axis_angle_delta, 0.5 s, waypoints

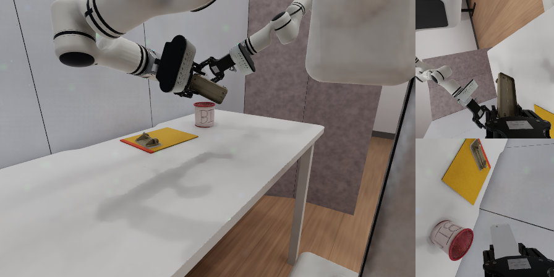R 507 -151 213, 87 14 -47, 39 41 83, 53. L 332 109 219, 7 -96 -27, 21 28 -94, 47. Camera -87 619 287, 57 -76 -32, -80 -60 0

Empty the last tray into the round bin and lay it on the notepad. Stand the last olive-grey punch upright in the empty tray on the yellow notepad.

right position: -0.6 7.5 -7.4; rotation: 0.86 0.24 -0.44 63.0; gripper: 1.3
left position: 0.0 0.0 0.0; rotation: 0.23 0.00 -0.97 0.1; gripper: 0.3
